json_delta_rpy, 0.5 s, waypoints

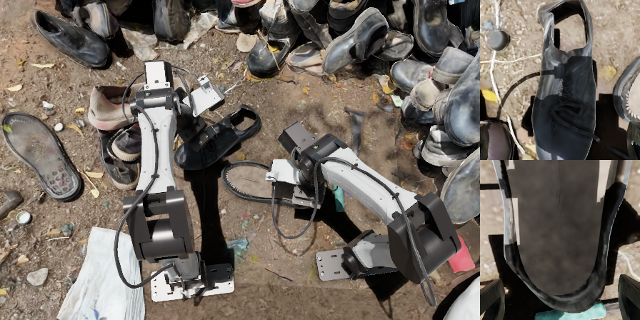R 191 -102 56, 0 -2 -100, 95 -30 1, 80. L 361 140 143, 23 -40 -89, -87 -50 0, 97. Camera -64 93 1063, 33 -4 -94, -12 -99 0

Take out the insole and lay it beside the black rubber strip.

{"right": {"position": {"x": 3.4, "y": 1.6, "z": -40.2}, "rotation": {"roll": -0.1, "pitch": -0.7, "yaw": -0.4}, "grip": 0.81}, "left": {"grip": 1.00}}
